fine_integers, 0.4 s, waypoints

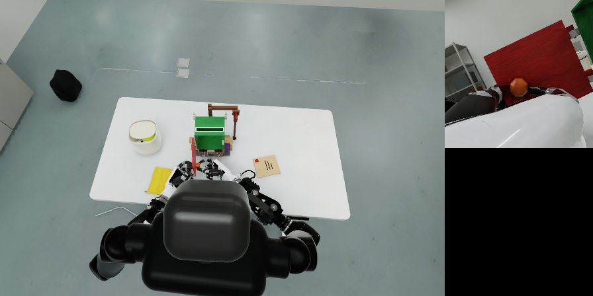R 355 78 103, 9 96 28, 91 4 -42, 20, tips -25 136 200, -32 174 214, -39 127 163, -60 130 156, -82 134 150. L 351 114 105, 38 -61 69, 91 9 -41, 33, tips 28 112 189, 30 181 200, 37 127 148, 58 132 141, 79 136 135. Camera -81 -48 1099, 47 2 -88, 4 -100 -1
35524,7825,10346,-11844,-6692,-10281,1991,-2497,13591,20013,-3246,17431,21421,-3893,12732,16291,-6039,13032,15630,-8150,13383,15025,35101,11357,10501,1834,8742,-15282,3289,2804,11195,18923,2996,18101,19974,3686,12684,14799,5834,13195,14135,7947,13605,13491

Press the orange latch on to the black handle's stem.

35593,7918,10355,-11710,-6684,-10163,169,-2497,13562,20028,-3245,17461,21423,-3893,12732,16291,-6034,13031,15618,-8150,13383,15025,35197,11494,10499,1819,8756,-15329,1614,2797,11162,18925,2998,18079,19975,3685,12684,14798,5834,13195,14135,7947,13605,13491
